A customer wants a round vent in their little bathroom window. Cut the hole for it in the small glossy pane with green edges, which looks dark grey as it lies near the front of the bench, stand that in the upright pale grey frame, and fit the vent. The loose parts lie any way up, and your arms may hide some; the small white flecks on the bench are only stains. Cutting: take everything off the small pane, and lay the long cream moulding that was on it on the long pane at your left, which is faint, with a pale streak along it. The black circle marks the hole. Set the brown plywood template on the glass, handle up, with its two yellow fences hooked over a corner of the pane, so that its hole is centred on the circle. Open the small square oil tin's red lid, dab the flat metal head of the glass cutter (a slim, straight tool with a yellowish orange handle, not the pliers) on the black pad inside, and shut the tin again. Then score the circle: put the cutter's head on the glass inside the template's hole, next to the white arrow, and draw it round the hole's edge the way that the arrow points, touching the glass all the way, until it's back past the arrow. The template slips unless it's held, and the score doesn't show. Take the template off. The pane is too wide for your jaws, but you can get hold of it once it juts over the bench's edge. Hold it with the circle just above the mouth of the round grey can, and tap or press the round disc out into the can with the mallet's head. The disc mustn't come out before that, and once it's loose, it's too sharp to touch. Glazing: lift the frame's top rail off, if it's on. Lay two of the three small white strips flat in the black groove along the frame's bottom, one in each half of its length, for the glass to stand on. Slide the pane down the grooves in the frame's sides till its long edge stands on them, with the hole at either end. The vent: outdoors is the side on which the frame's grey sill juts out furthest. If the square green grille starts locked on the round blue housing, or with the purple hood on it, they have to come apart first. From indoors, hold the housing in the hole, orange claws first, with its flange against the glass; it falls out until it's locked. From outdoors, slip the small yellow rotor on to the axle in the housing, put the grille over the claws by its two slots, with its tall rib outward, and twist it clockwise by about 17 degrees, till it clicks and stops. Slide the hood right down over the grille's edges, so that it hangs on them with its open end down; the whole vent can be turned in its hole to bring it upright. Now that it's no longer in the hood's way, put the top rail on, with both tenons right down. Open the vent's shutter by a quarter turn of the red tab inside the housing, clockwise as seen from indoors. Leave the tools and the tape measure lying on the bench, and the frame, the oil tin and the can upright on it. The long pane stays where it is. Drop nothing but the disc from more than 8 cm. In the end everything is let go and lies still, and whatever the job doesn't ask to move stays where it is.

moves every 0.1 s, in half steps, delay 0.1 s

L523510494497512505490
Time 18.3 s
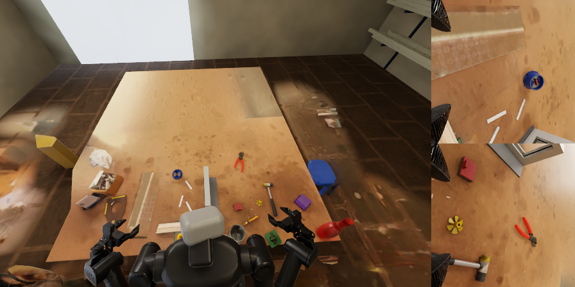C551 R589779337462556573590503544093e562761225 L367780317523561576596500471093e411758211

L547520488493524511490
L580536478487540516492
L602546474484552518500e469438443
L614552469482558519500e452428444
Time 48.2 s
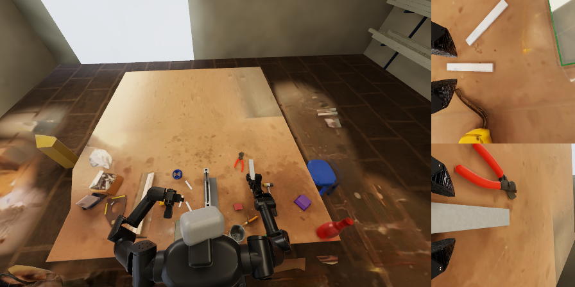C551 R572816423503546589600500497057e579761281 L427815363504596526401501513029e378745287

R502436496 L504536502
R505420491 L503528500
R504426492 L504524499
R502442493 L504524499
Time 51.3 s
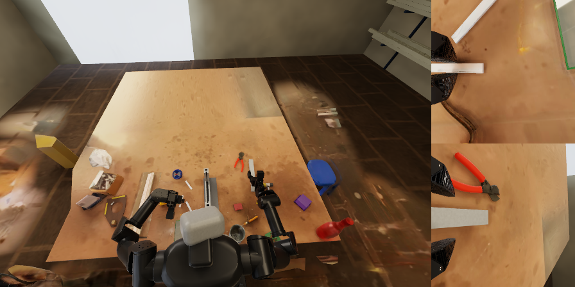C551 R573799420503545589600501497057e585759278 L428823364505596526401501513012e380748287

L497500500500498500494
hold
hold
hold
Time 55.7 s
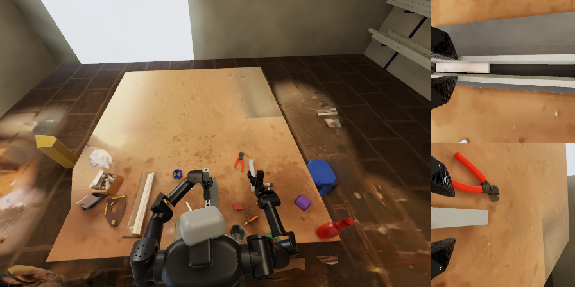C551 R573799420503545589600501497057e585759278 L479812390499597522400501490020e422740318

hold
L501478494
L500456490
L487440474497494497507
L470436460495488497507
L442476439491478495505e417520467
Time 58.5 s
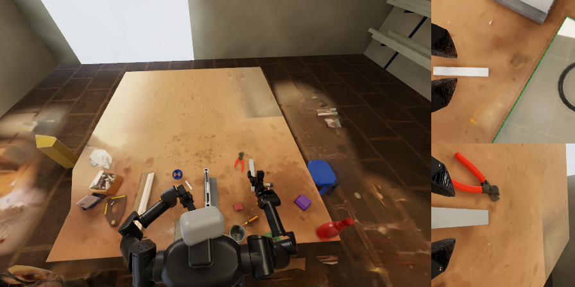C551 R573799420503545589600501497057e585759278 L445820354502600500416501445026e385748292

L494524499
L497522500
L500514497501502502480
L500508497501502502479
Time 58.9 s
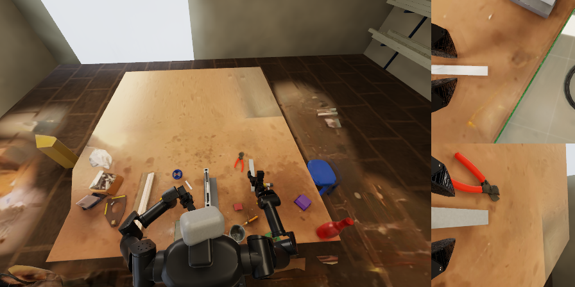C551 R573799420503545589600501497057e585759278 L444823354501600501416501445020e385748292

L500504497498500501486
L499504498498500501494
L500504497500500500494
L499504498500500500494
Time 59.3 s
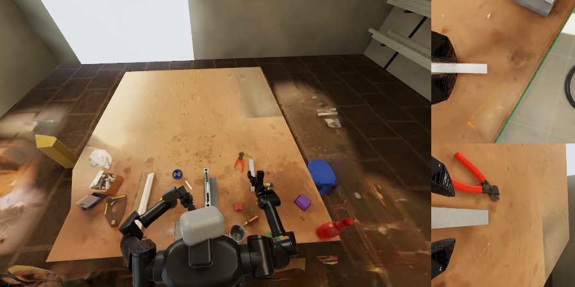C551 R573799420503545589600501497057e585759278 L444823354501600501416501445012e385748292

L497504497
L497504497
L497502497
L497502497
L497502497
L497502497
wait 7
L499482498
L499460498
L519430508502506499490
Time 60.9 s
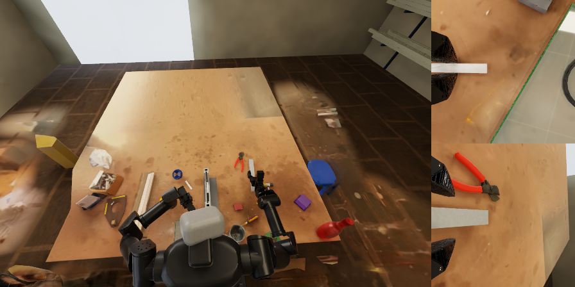C551 R573799420503545589600501497057e585759278 L443821352499600499416499446012e385747293

L534410519503510497490
L571408530505522496490e524468558
L597412534505532496490e545462577
L617448536506540498490
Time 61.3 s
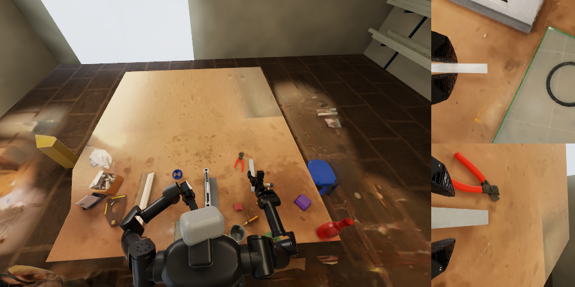C551 R573799420503545589600501497057e585759278 L455805355500600498409499458012e390744301

L624482538504544499490
L619508529503540500490
L610514531503536497490e592464562
L568522520502522499490e554468541
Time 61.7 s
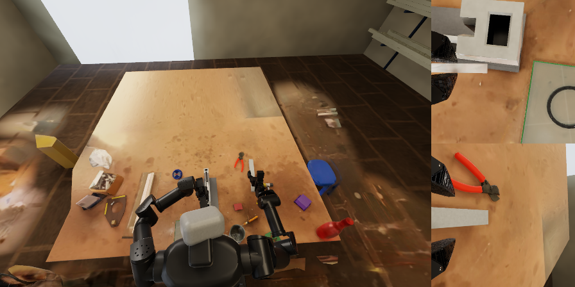C551 R573799420503545589600501497057e585759278 L479807360502600499401502486012e405740313

L525524515504510502490
L508514507
L507498505
L507492505
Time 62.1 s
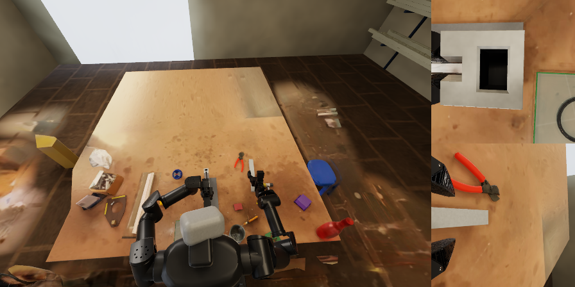C551 R573799420503545589600501497057e585759278 L481811362500600500400500490012e410738317

L508492504
L508492504
L508492504
L507492505
L504494505
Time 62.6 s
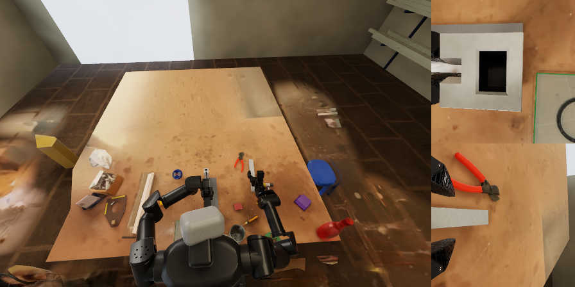C551 R573799420503545589600501497057e585759278 L482810362501600501400501490012e411738317

L503496503
hold
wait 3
L497504497
L495510494497500500490
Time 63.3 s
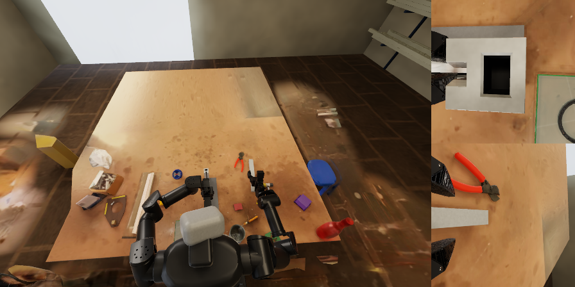C551 R573799420503545589600501497057e585759278 L482810362501600501400501491012e411737317

L495516494
L493520495
L496514495498500501514e497490505
L496508495498500501509e498488507
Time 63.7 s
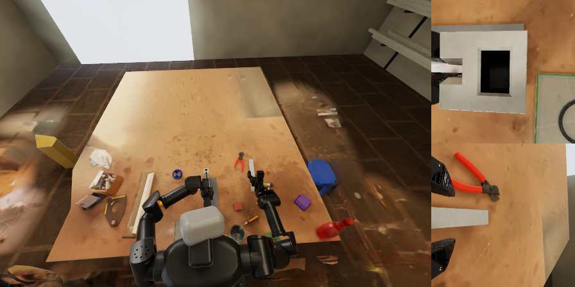C551 R573799420503545589600501497057e585759278 L482812361502600500400502491013e411737317

L493502501500500503506
L496504498
L496502498
hold
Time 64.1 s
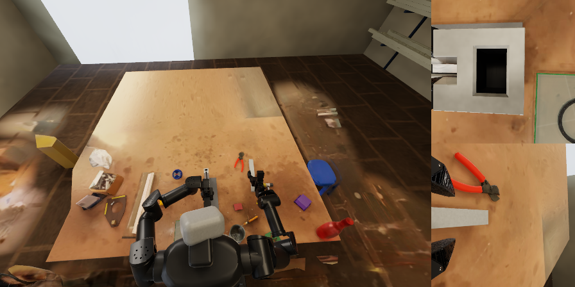C551 R573799420503545589600501497057e585759278 L482812361501600500400501491020e410736318

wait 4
L500478500
L500452500
R492502481498494501484 L504422517500488490524
R486504460498490501484 L502406532499476483524
R478510428497486500488 L496424549501460476518e456476497
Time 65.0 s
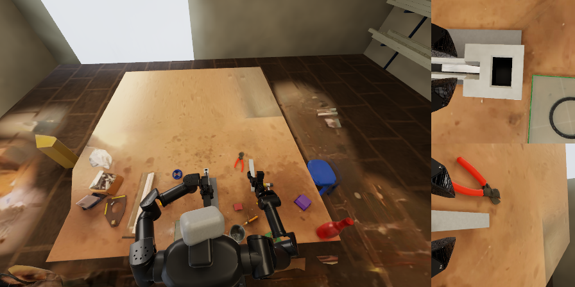C551 R571799417499545589600501500046e587758274 L481800363505600498402505482038e406734318

R466512404496482498495 L498448558500450469506e456488490
R459514389495480497500 L488462558499446470500
R458514385495478497500 L490462557498446468500
R457516383494478499500e521470408 L479468550495446468500
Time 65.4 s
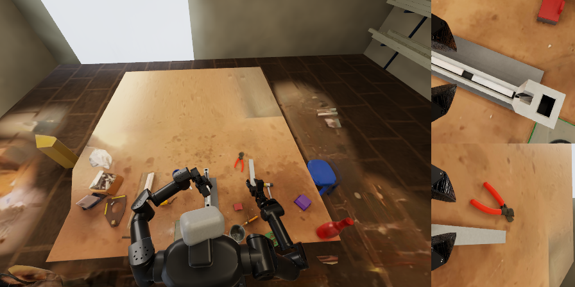C551 R562801396487548587599500515042e593753258 L480790375527596504419525447043e398733315

R459518383494478499500e515468411 L465472552494446471500
R461514385496480498500 L438484548494444474500
R461514385495478497500 L420490542493444475500
R457516383493478498500 L399500538491442476500
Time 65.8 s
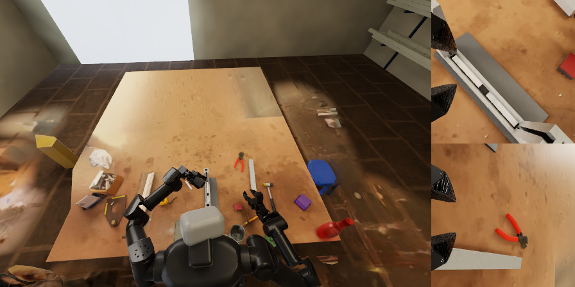C551 R553803373473550583595500530042e597745242 L469787385542590513453534418043e390737307

R459516383493478498500 L392502539492442478500e460526445
R459516386493478498500 L384506535491442479500e466526445
R462516389495480497500e495452437 L386506534490442478500
R469512414496484498500e490466449 L377510517490444482500
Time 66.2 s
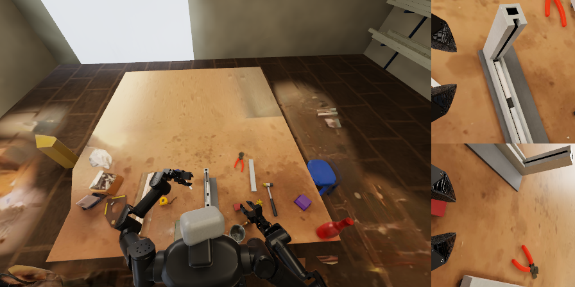C551 R544805351462553576589500545042e599735230 L446788392548584526497531405043e381741296

R480510437494490499500 L372514504492444484500
R493502472 L372522483493450488500
R498502491 L374526471492454491500
L376528464491456492500e476514429
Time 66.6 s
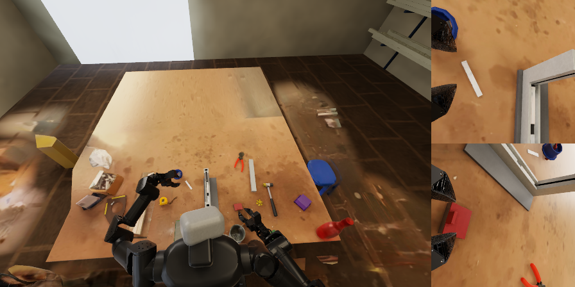C551 R542806343459555573587501549042e598731224 L420792390544581538535524409043e374742283

L373528464491456492500e484516433
L376528464492454491500
L371526465492454491500
L373526461491454492500
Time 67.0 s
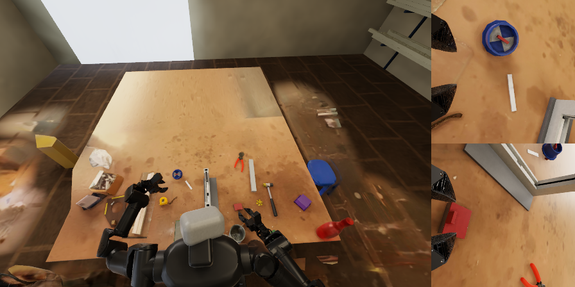C551 R542806343459555573587501549042e598731224 L395798383535582546563515424043e370744271

L372526460491454492500
L381522445492456493500
L383520432493456495500
L398514418493458495500
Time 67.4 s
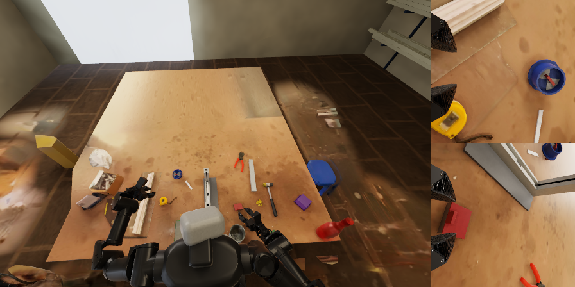C551 R542806343459555573587501549042e598731224 L371803372524583550585507447043e369746260

L403512409493458498500
L404510408494460499500e520520435
L406510406496460498500
L407510405495460497500
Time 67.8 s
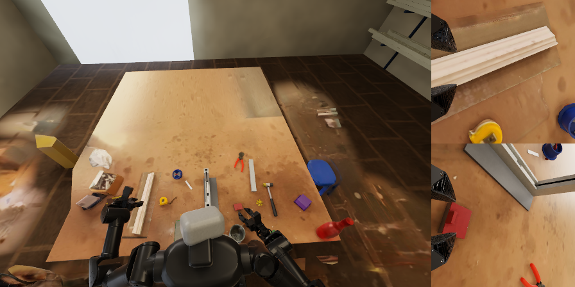C551 R542807343459555573587501549042e598731224 L351805353510586551596504474043e371748247

L405510405493460498500
L403508406494460499500
L403510403494458499500
L405512405494458499500
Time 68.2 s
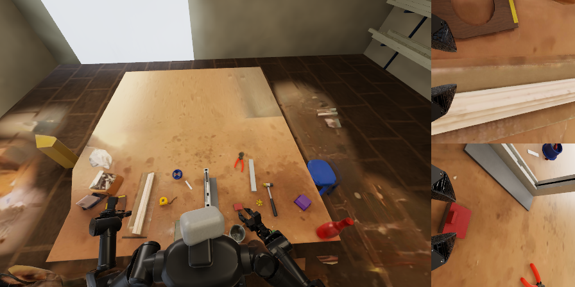C551 R542807343459555573587501549042e598731224 L332807334498588548600502502043e374750239

L407510405494460499500
L428508424494470499500
L445506445497478500500
L472504471497488500500
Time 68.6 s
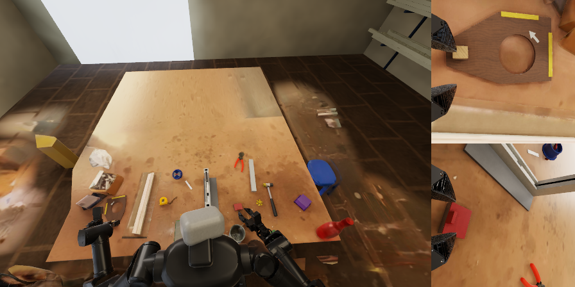C551 R542807343459555573587501549042e598731224 L318809320488589543597502523043e376750236

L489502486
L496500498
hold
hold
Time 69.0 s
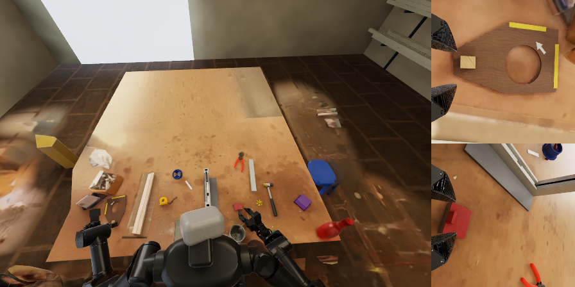C551 R542807343459555573587501549042e598731224 L317809318488590542597502525043e376751236

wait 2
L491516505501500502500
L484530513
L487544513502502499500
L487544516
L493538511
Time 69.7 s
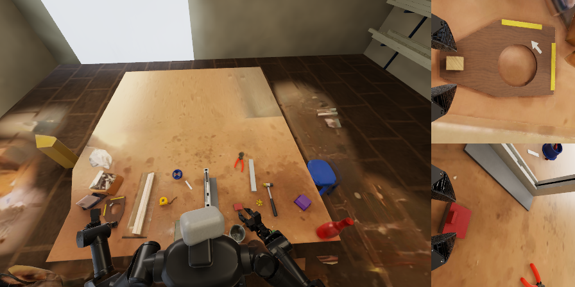C551 R542807343459555573587501549042e598731224 L313816321487589543597503524043e376752238

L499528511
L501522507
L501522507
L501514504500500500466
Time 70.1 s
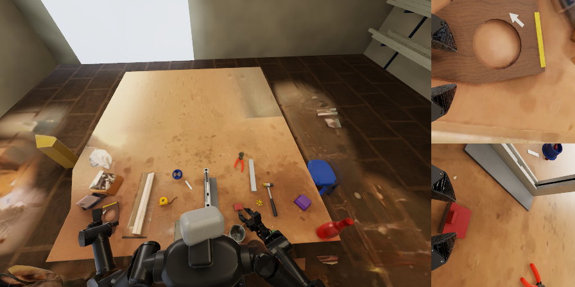C551 R542807343459555573587501549042e598731224 L312821323487589543597502524043e377753241

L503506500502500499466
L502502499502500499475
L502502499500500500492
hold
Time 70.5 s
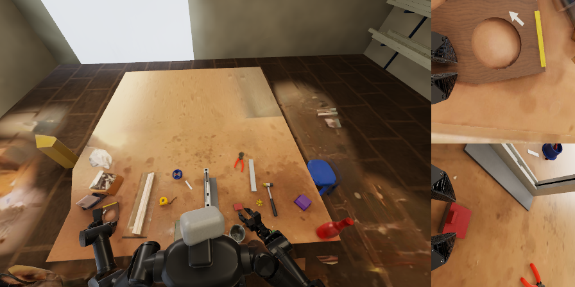C551 R542807343459555573587501549042e598731224 L312821323487589544597502524010e377753241

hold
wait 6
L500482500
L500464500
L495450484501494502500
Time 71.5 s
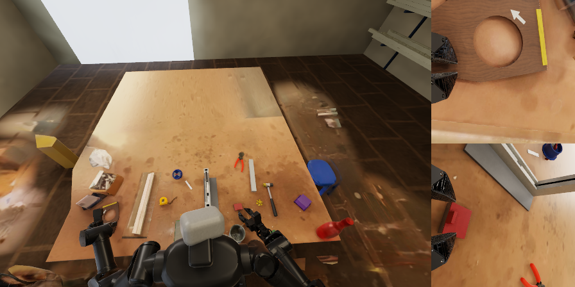C551 R542807343459555573587501549042e598731224 L313819323488589543597502524010e377753240

L494446464501490502500
L496462441500484500534
L493476428500480500534
L497486436502482499525
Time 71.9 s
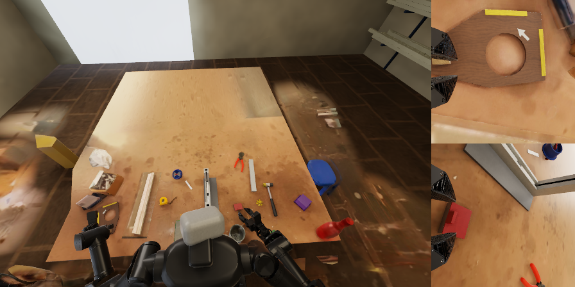C551 R542807343459555573587501549042e598731224 L312811312483589541594502534035e378752235

L496488447500484500509
L496492473500492500500
L497496493
hold
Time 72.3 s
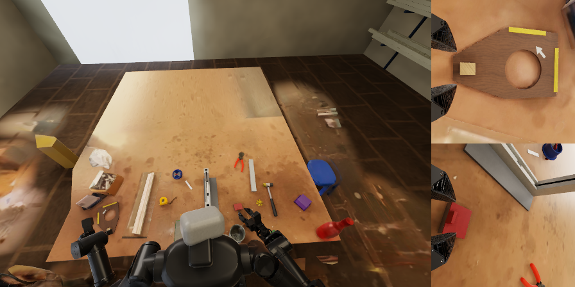C551 R542807343459555573587501549042e598731224 L312810305480590540592502540044e381753231

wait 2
L496514508
L494532515
L497542518
L495542517
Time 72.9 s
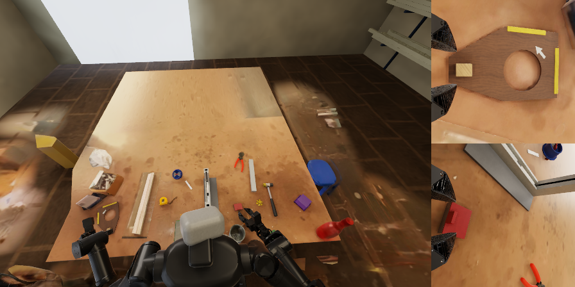C551 R542807343459555573587501549042e598731224 L311815307480589540592502540044e381754233

L497532513
L498524510
L496520508
L496520508
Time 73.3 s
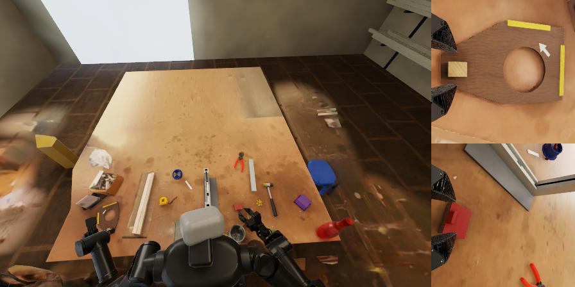C551 R542807343459555573587501549042e598731224 L310820309480589540592502540044e382756235

L499512506500500500466
L501504504500500500466
L500500503500500500475
L501500502500500500490
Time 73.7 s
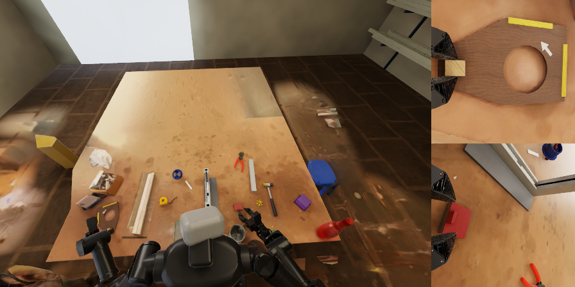C551 R542807343459555573587501549042e598731224 L310821310481589540592502540020e382756236

L500500500500500500490
L498500501500500500490
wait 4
L500480500
L500460500
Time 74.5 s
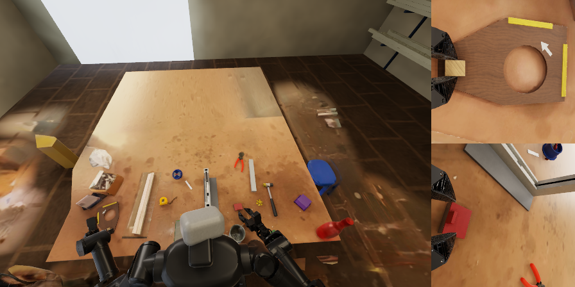C551 R542807343459555573587501549042e598731224 L310821310481590540591501540020e381755236

L503436500501504502490
L508428501501506502490
L549444497501528502490
L589462495500550503490
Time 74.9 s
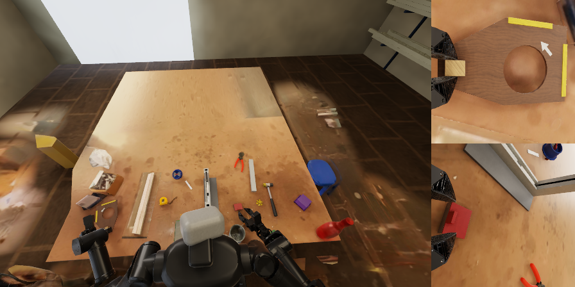C551 R542807343459555573587501549042e598731224 L315808311485589543595501531020e380751230

L610482480497558503490
L618486477497558503490
L619486465497554503490
L621482461497552503490
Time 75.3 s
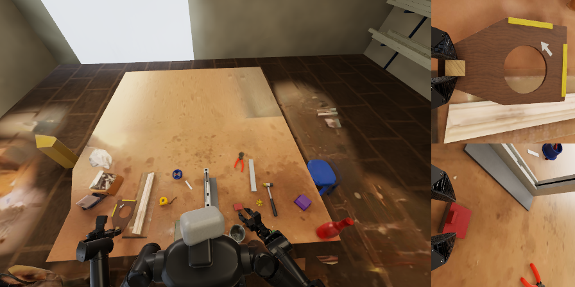C551 R542807343459555573587501549042e598731224 L339805307502589545599503489020e383744214

L618482455497548503490
L617480454498546504490
L616484447498546504490
L614488441498550504490
